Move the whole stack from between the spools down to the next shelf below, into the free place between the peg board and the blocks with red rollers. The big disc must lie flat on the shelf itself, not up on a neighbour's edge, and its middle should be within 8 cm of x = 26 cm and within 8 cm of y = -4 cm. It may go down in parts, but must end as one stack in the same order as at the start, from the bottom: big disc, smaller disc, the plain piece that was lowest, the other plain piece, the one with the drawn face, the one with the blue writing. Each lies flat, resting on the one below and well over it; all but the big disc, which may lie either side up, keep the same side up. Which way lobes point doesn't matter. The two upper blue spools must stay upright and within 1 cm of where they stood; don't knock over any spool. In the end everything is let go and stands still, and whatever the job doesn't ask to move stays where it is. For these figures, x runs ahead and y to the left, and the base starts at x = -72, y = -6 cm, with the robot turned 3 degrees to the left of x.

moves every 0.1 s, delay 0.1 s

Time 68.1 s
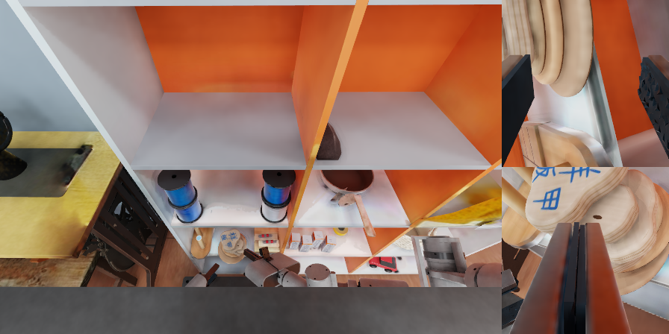C550 R493706319438555556579545542000e604630272 L464731309544546577478589459045e400639217 E500550

done
